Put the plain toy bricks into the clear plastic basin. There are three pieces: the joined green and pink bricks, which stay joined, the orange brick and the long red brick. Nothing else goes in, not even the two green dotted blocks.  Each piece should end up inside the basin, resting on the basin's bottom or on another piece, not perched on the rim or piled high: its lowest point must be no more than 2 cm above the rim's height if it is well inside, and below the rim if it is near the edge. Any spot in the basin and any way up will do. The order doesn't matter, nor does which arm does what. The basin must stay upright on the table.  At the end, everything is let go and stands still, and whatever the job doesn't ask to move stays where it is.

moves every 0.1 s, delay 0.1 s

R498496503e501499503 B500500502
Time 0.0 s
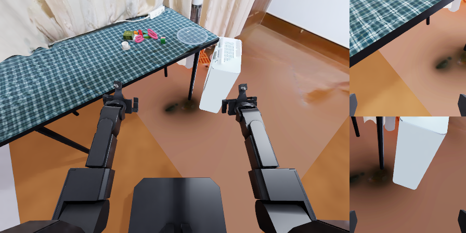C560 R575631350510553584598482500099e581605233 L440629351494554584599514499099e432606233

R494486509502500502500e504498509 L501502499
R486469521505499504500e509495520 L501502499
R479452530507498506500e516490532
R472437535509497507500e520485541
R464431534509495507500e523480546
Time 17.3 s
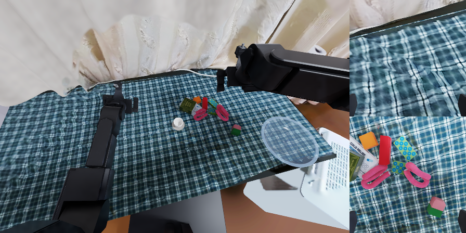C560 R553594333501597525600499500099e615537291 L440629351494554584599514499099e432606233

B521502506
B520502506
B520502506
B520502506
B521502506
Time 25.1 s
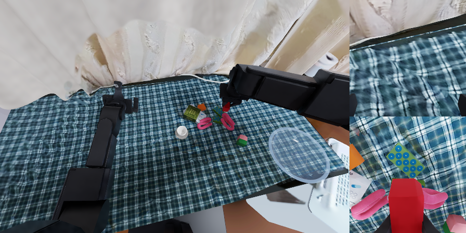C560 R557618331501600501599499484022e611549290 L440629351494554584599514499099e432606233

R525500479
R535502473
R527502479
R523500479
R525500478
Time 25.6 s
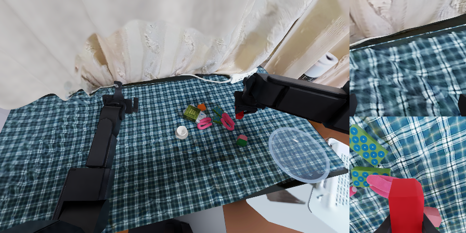C560 R569620323501600501599499484022e622548280 L440629351494554584599514499099e432606233

R534502472
R528501479
R523500479
R524499478
R535501472
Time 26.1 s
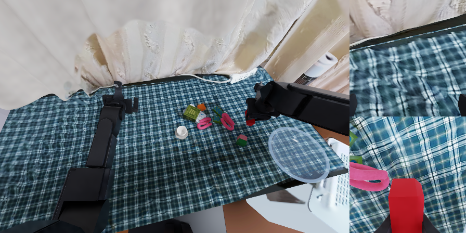C560 R580621315500600501599500485021e630545270 L440629351494554584599514499099e432606233

R527500479
R524499480
R524500478
R535501472
R528499479
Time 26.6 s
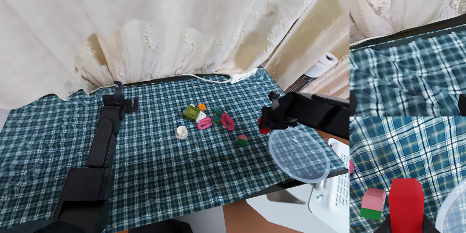C560 R593622306500600501599500485021e638540258 L440629351494554584599514499099e432606233

R524498480
R525499479
R536501471
R528499479
R526502481
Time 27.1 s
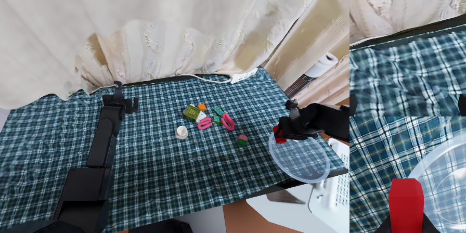C560 R606623297500600501599500485021e643532248 L440629351493554584599514499099e432606233

R528505481
R541507473498502497490
R534504480498503497490
R521513482498502498490
R512521484
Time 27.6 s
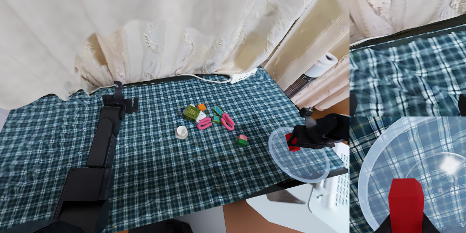C560 R616626291500600503599501486021e645526242 L440629351493554584599514499099e432606233

R512524481497501499490
R510520485497501499490
R504518490
R500516491
R499513492
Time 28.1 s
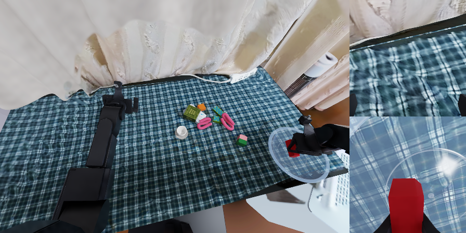C560 R620634287501600502599499485021e644528242 L440629351493554584599514499099e432606233

R500511493
R500510494
R500510493
R499510492
R499510493
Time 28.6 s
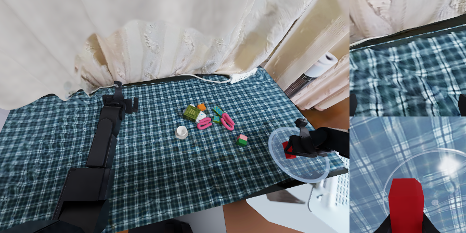C560 R620638287501600502599499485021e644531243 L440629351493554584599514499099e432606233

R499507493
R500504494
R501502494
R501502494
R501502494
R501502494
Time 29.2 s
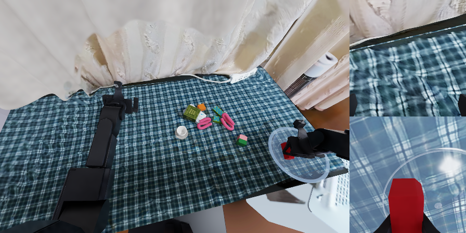C560 R620640286501600501599500485021e644532244 L440629351493554584599514499099e432606233

R501501496
R501500498
hold
hold
R501500499500500500517
R501499499500500500517
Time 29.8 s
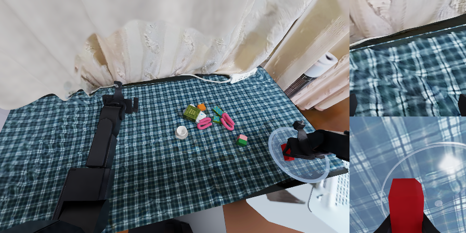C560 R620640285501600501599499485022e644532244 L440629351493554584599514499099e432606233

R501499499500500500514
hold
hold
hold
R500491503
R499483505
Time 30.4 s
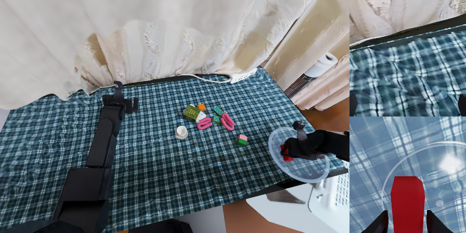C560 R620640285500600500599500485037e644531243 L440629351493554584599514499099e432606233

R496463508501502500512
R489447511503504501512
R475453516504503502507
R464469517503502502500
R454479517503502503500
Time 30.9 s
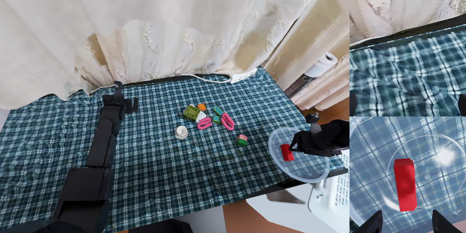C560 R619625285504600498597496477048e645525241 L440629351493554584599514499099e432606233

R460486515503500504500
R460489515503499504500
R462491514502503502500
R449491519503502504500
R458492516502499505500
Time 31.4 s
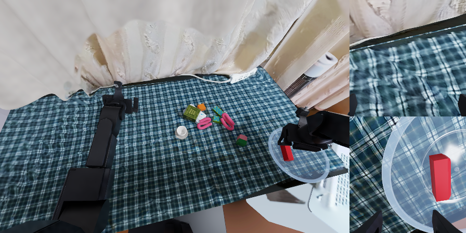C560 R605622290505600499595495470048e643531246 L440629351493554584599514499099e432606233

R462491515502499504500
R464490515502503501500
R451490518503502503500
R458491514503499505500
R466497512503500504500
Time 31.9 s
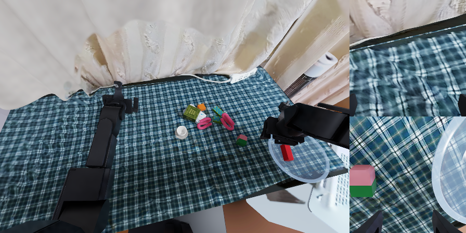C560 R588620295503600499594497465048e638542256 L440629351493554584599514499099e432606233

R473502510502503501500
R467506510501502503500
R473505507501502503500
R488508504
R494510502
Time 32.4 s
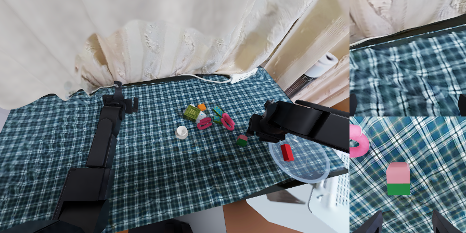C560 R578622297502600501592499461048e632551263 L440629351493554584599514499099e432606233

R496510502
R496508503500502501500
R495506504
R495506504
R496506503
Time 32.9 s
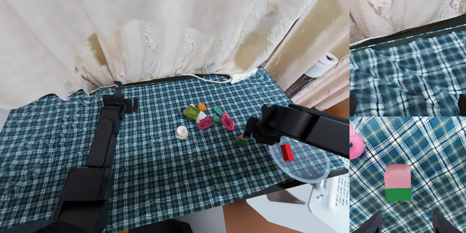C560 R577627297502600500592498460048e631554262 L440629351493554584599514499099e432606233

R496506503
R496504503
R496501504
R496499505
R496499505
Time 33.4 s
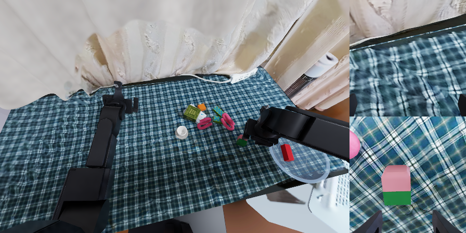C560 R577629296501600499591498460048e630555262 L440629351493554584599514499099e432606233

R496499504
R497499503
R499499502
hold
hold
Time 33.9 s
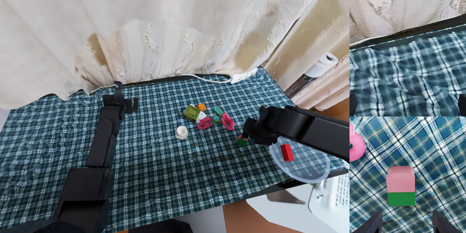C560 R576629297501600500591499459048e630556262 L440629351493554584599514499099e432606233

R497507505501497500500
R494514508501495500500
R497520503499497499500
R501518501
R504513500
R503513497
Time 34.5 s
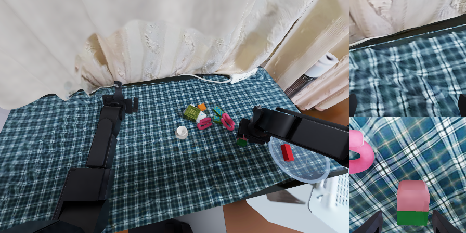C560 R574635300500600501593501463048e628559263 L440629351493554584599514499099e432606233

R501511498
R500510498
R501509497
R501508498
R501508498
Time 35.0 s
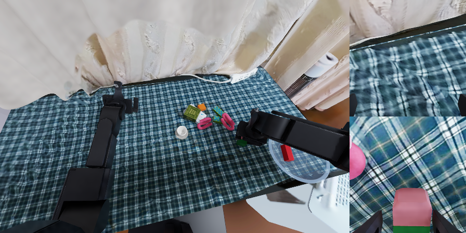C560 R575639300500600501593500463048e627561263 L440629351493554584599514499099e432606233

R500507498
R501506498
R501504498
R501503499
R500502498
